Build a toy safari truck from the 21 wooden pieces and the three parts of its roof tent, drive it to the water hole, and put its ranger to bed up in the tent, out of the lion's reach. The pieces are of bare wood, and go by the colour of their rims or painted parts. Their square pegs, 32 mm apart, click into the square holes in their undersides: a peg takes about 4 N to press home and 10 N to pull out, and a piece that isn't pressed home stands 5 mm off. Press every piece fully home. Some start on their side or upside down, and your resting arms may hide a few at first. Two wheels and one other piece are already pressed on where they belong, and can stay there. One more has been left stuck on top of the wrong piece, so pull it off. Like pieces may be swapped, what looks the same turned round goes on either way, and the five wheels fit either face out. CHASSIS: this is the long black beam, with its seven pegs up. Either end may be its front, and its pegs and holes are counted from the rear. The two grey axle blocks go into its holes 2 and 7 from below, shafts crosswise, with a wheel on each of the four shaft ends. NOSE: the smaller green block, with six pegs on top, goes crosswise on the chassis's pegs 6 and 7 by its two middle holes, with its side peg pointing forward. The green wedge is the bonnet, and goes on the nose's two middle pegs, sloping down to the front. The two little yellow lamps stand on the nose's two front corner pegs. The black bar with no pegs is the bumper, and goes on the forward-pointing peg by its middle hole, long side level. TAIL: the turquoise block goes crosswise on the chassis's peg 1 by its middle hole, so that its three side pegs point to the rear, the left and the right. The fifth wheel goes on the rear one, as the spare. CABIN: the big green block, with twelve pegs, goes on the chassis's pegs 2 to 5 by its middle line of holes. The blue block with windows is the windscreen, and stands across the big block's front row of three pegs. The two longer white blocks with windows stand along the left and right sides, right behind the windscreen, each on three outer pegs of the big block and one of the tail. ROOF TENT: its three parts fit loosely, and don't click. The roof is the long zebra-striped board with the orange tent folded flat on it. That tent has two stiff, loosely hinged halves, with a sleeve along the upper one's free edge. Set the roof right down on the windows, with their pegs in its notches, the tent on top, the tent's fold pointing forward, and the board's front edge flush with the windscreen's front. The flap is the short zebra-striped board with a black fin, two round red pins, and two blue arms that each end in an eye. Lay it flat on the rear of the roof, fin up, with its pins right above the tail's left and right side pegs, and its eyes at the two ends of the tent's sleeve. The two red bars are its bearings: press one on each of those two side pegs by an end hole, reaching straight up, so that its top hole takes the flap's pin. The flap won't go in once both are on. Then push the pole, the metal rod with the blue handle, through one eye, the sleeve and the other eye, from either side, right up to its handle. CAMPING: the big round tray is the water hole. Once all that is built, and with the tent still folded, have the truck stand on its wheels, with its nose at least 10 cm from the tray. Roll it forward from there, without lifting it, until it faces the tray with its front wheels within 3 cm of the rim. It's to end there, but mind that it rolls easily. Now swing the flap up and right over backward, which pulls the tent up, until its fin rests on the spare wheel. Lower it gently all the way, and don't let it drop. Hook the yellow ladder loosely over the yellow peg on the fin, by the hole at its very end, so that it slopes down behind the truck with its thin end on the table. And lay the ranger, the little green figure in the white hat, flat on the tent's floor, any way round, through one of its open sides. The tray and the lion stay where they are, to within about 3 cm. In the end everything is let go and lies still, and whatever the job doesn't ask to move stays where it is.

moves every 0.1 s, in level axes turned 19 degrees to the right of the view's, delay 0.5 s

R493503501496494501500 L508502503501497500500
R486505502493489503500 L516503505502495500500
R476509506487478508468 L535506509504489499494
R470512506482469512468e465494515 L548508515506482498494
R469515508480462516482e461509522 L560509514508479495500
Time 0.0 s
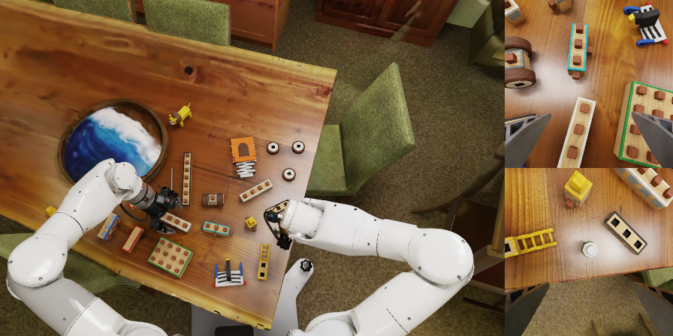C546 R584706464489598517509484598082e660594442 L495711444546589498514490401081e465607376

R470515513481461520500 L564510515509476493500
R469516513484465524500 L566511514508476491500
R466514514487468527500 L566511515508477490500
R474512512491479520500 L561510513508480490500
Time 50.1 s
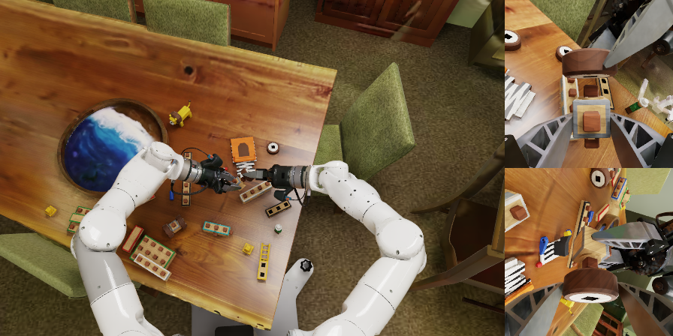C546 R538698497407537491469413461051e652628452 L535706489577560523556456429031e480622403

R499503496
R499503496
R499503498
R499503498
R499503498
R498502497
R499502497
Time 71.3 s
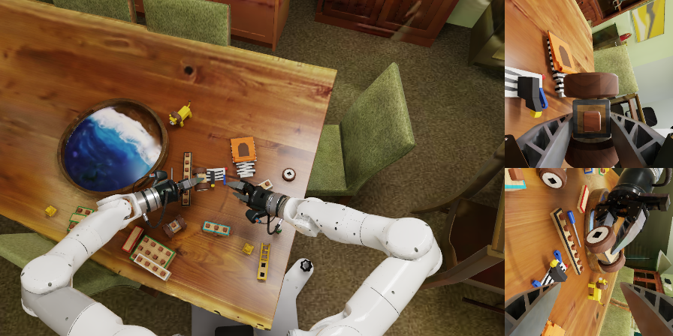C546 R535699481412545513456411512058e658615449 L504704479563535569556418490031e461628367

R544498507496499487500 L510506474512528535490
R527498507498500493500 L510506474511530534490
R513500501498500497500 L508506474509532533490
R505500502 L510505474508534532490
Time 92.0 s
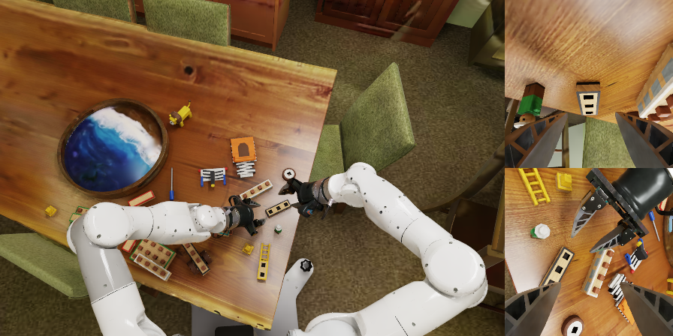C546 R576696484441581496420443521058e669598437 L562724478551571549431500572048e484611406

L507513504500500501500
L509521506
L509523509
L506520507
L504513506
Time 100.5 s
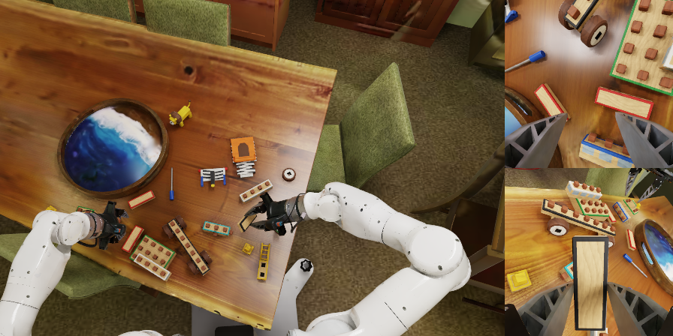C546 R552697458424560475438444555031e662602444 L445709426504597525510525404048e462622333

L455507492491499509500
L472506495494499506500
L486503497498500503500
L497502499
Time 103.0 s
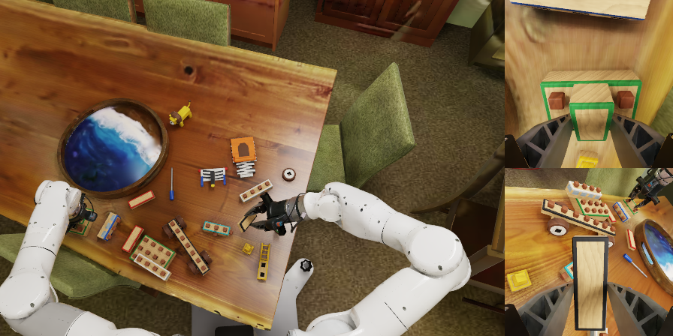C546 R552697458424560475438444555031e663602444 L404727422475597498506500400031e459625359

R500469508511493510490 L505472502498512496490
R484453505518486518490 L512466503495525492490
R463448502522485522490 L526466507496535489490
R452453499524486523490 L540470510496542487490
R458474489519488519490 L550475512498545487490
R468494487515492514490 L554476512501540493490
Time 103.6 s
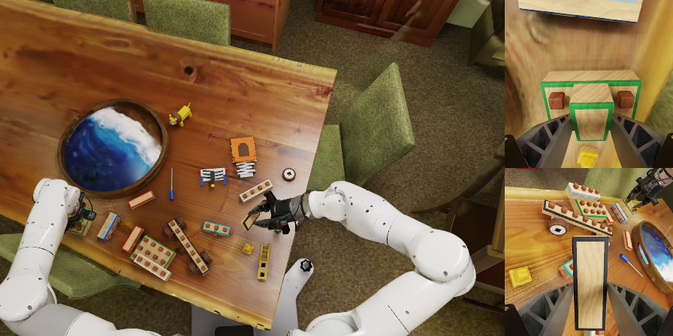C546 R554691460421557475439436547031e665603442 L406721422478598498497497400031e459623357

R485503491507496506490 L530486506501524493490
R495499495 L514500498497513493490e529408556
R497504496 L516488488497526492490e537408555
R495509492 L525468488501540490490e536422537
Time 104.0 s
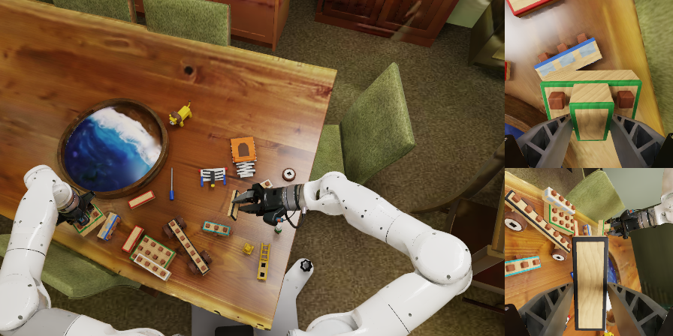C546 R537672459411538474458410511031e665606443 L423709425497600499439497421031e459617356

R496507493 L551460491505554486490e530437519
R498502496 L577457492507566482490e528446514
L600458491508574479490e526453511
L617459487509580478490e523462511
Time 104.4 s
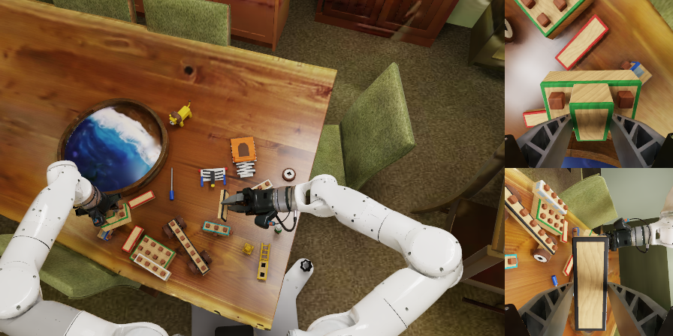C546 R533675457410535473463407504031e663609446 L440709434506600504418507443031e463602363

L625462483511582479490e519471508
L623467480513578481490e514481507
L608474486515565485490e508490506
L580482504517543488490
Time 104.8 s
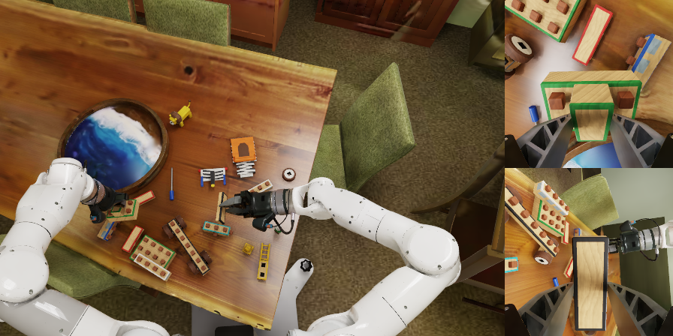C546 R532676456410535473463407504031e662609446 L450703442514598512404517479031e468591368

L566484513519533490490
L563484512518529491490
L546487509513520493490
L530492506508512496490
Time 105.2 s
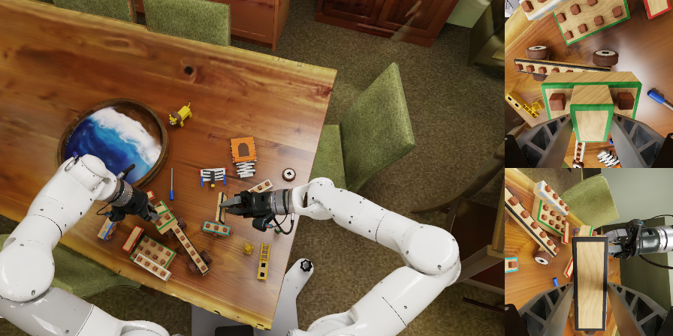C546 R532676455410535473463407504031e662609446 L493690441545589503435531569031e472584371

L513496503504506499490e504497504
L505498501
hold
hold
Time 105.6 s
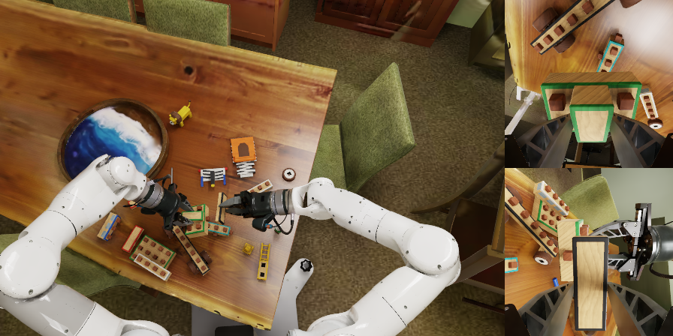C546 R532676455410535473463407504031e662609446 L518684446558581503472516595031e473585374

hold
R502504497
R505508494
R509515490499501501490
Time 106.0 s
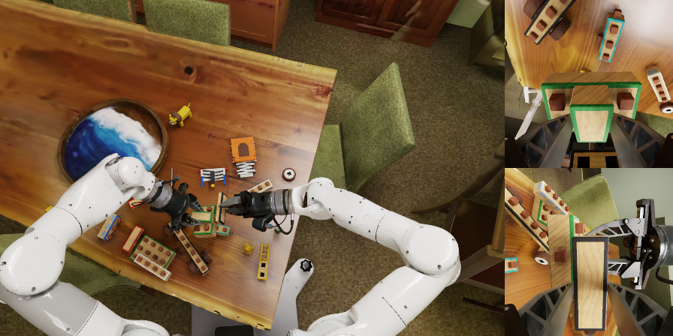C546 R532676455410535473463407504031e662609446 L521684446559581502477514596031e474584375

R511520487
R507518487
R501512491
R499507496
R500504498
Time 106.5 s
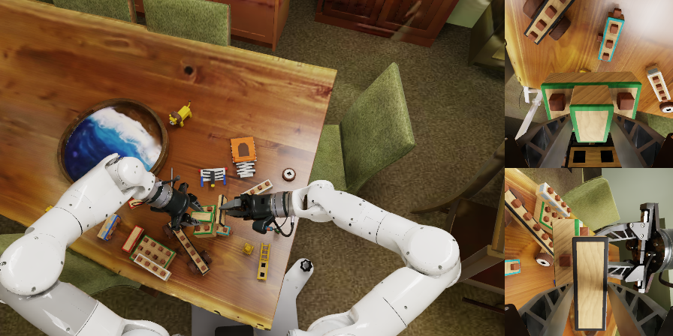C546 R534678453410534473464407503031e663611446 L521683446559581503477513596031e474584375

hold
hold
hold
R499501500
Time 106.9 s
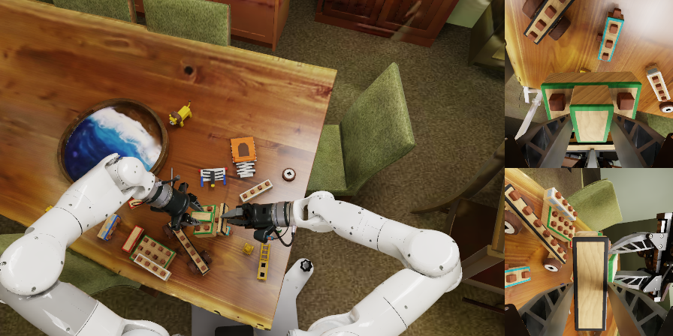C546 R535684449410534473464407504031e664613445 L521683447559581503477513596031e474584375

R498501500
R497501500
R497501500
R497500500
R497499500
R497499500
R498499499
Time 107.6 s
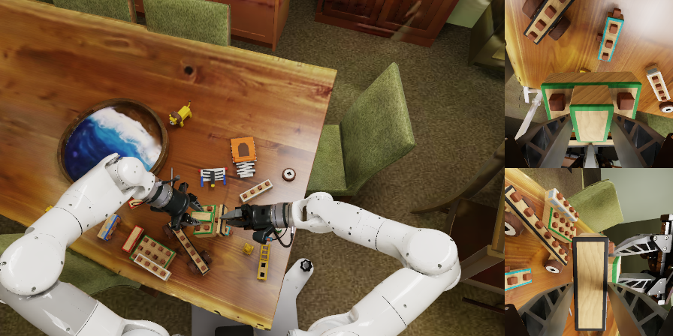C546 R534685449410534473463407505031e664613446 L521683447559581503477513596031e474584375

R498500499
R498500499
R498499499
R497499500
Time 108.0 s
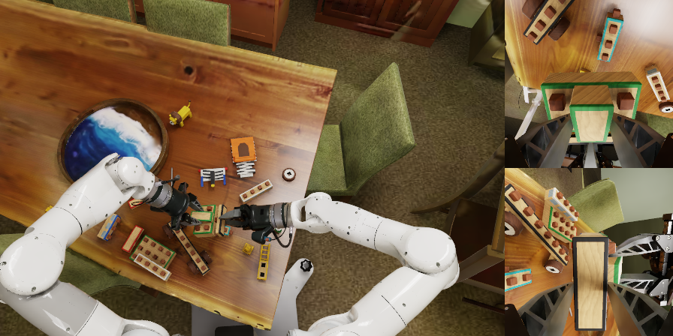C546 R534685449410534473463407505031e663613446 L521684447559581503477513596031e474584375

R497499499
R497498498 L502499500
R498498498 L502499499
R498498497 L503499499
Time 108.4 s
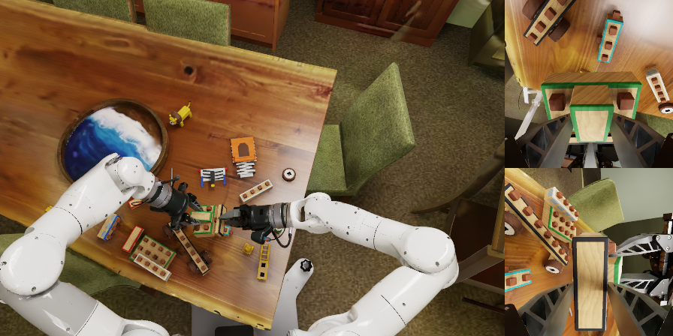C546 R533685449410534474463407505031e663613447 L520684447558581503477513596031e474584375

R498498497 L503498499
R499497498 L503498499
R499497498 L503498499
R499498498 L503499500
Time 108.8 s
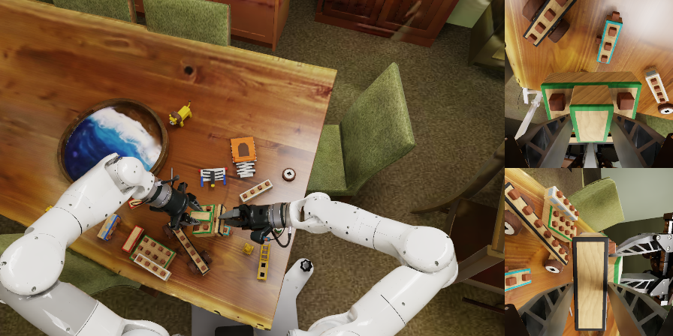C546 R533686449410534474463407505031e662613447 L520684447558581503477513596031e474584375

R499498498 L503499500
R499498498 L503499499
R504496500 L503498499
R509494502 L503498500
R507496502
R503499501 L499501499
L499501499
hold
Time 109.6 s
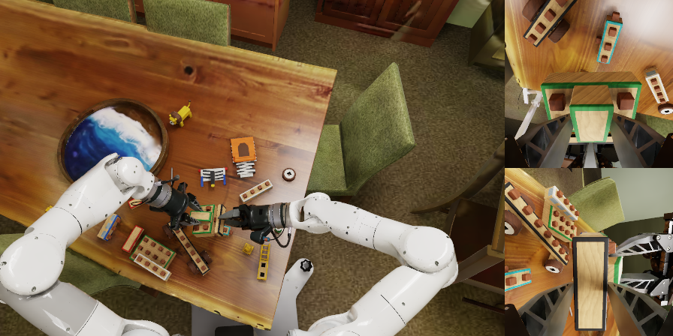C546 R533685449410534473463407505031e663613446 L521684447559581503477513596031e474584375

hold
R499500500
R498500500
R497500500
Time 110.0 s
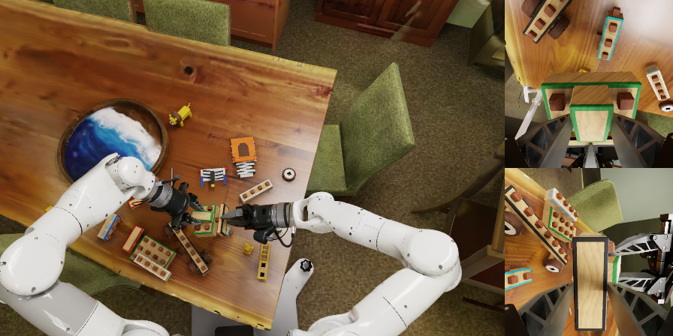C546 R535684449410534473464407505031e664613446 L521683447559581503477513596031e474584375

R496501500
R496501500
R497500500
R497500501
R498500501
R498500500
R498501500
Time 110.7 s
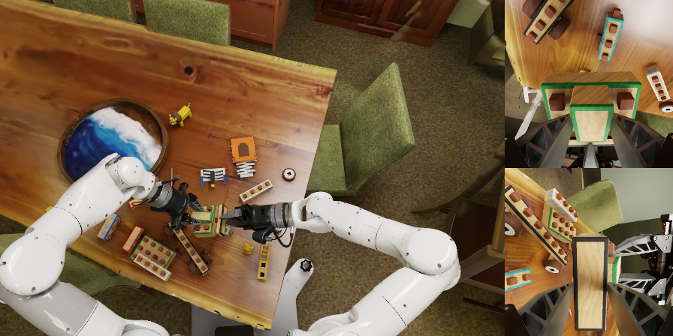C546 R534684449410534473463407505031e663613446 L521683447559581503477513596031e474584375

R498500500
R497499501
R497498500
R498498498
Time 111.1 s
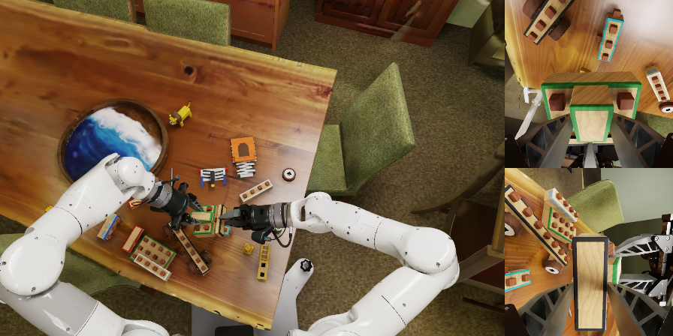C546 R534685449410534473463407505031e663613446 L521683447559581503477513596031e474584375

R498499498
hold
hold
hold
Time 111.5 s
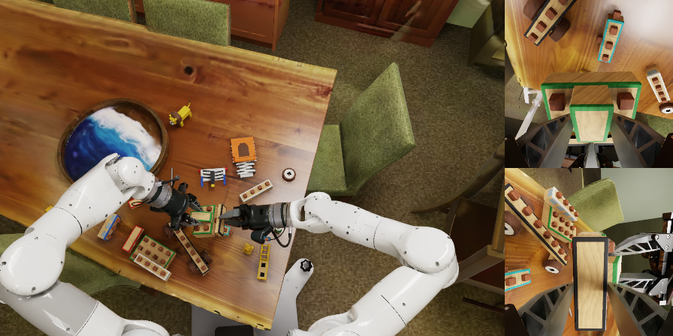C546 R533685449410534473463407505031e663613447 L521684446559581503477513596031e474584375

R496501498
R493503497499499501490
R492504496
R492503496
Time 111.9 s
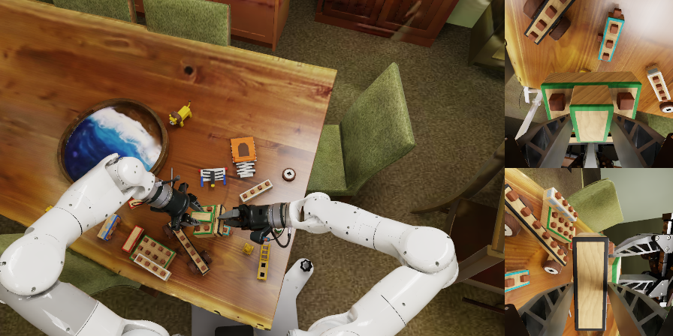C546 R533685448410534473463407505031e662613447 L521683446559581502477513596031e474584375

R495502497
R497500497 L503498501
R498499497 L504497501
R499499497 L504497502
R499499497 L504497502
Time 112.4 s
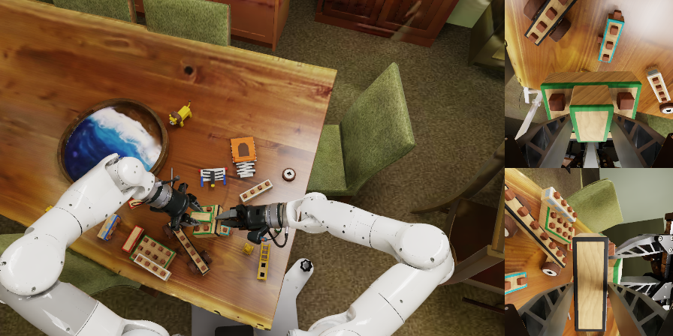C546 R530686448410533473464407505031e660614448 L520684446558581502477514596031e474584375

R499499497 L504497501
R499499497 L504497501
R499499497 L504497501
R500500499 L502498501
R500500500 L500499500
R502499501
R504499501
R503500502
R502501501
R502501501 L498501500
